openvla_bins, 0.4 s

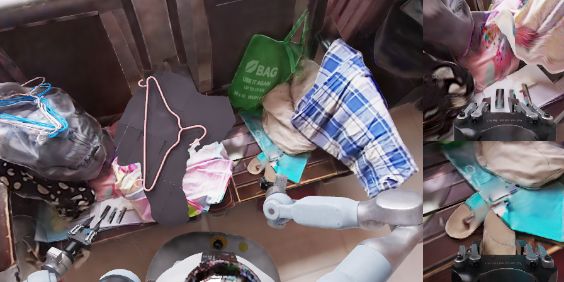R 241 153 1324, 9 -20 98, 98 16 -5, 56. L -432 296 1229, 31 -51 80, 92 37 -12, 30. Camera 1319, 0 -30 -95

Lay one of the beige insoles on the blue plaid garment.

111 145 122 128 129 128 103 122 124 85 128 128 128 74
